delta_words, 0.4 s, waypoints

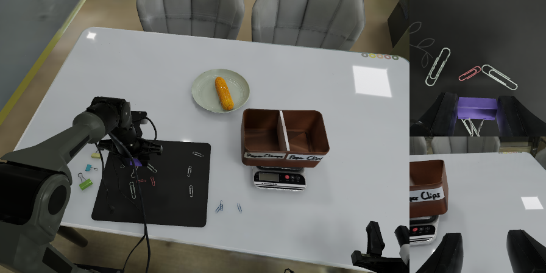R 352 556 128, 16 32 93, 99 -3 -16, 36. L -184 676 342, 2 100 -1, 99 -2 -14, 31. Camera 733, 0 85 53, 100 0 0

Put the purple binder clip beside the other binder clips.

R right 0 cw 1 open 1 L left 110 away 20 ccw 9 close 10
